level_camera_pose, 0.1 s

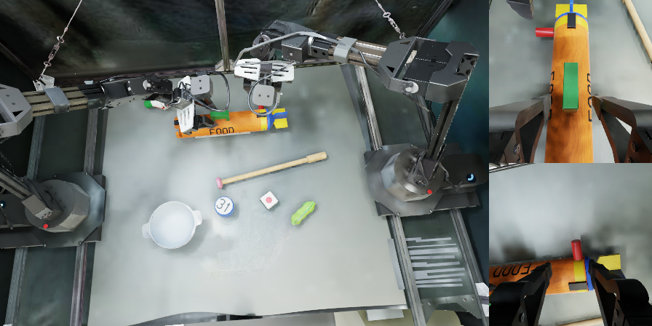R 34 734 459, -8 100 -5, 99 8 -7, 44. L -98 748 392, 67 74 6, 11 -1 -99, 45. Camera 835, -1 95 32, 100 1 0
R509683365492600495599508493044 L476687348567574506511499401045

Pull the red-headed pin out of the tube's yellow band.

R509690365498600500600502506044 L477686349568573508511500401046
